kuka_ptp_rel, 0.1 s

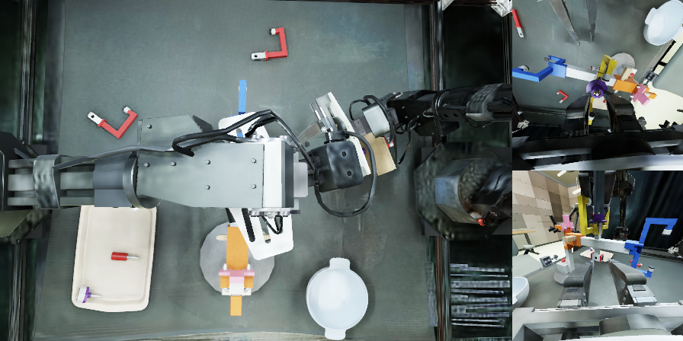R joints -39 16 55 -64 -89 15, 47 -87 156, -45 89 11, 89 45 4, 27. L joints 2 32 -53 -3 112 -15, 1 -2 251, -3 6 -100, -97 -25 2, 23. Camera -3 -2 699, 7 -5 -100, 0 -100 5

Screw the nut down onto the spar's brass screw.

R: GRIP(27.6)
L: PTP_REL {A1 -0.18, A2 -0.24, A3 0.44, A4 0.12, A5 -0.37, A6 7.42}
L: GRIP(0.0)
